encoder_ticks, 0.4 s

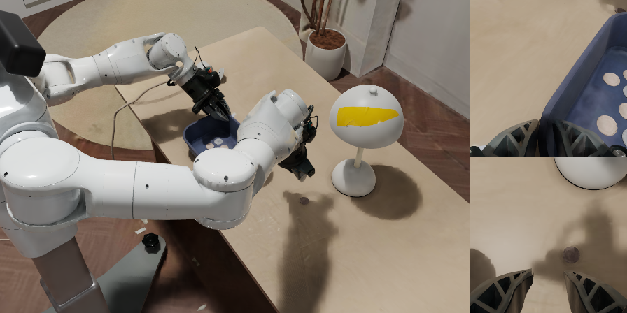R joints -9 -58 -10 -67 133 46 -45, 569 -174 78, 27 1 -96, 7 -100 1, 33. L joints 56 -63 -64 -66 -2 29 -56, 560 130 47, 38 -60 -71, -83 -56 4, 11. Camera -43 -792 1086, 38 55 -74, 82 -57 0
1944,1392,1937,1290,3563,2568,1537,33,2691,1329,1323,1300,2026,2384,1415,11

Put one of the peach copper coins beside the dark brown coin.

1975,1354,1916,1222,3605,2533,1500,33,2691,1329,1323,1300,2026,2384,1415,3
